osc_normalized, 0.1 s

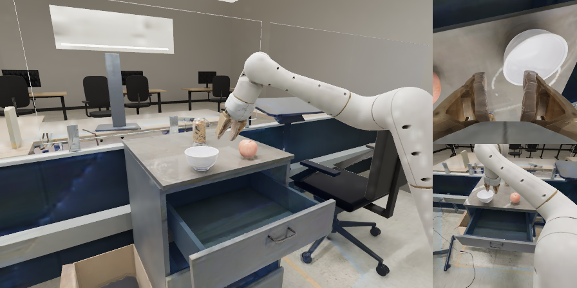R 695 78 126, 41 13 -90, 21 95 24, 45. Camera 51 634 350, 75 -60 -28, -62 -78 1

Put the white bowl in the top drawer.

[0.013, -0.006, -0.012, -0.005, -0.002, -0.002, 0.49]
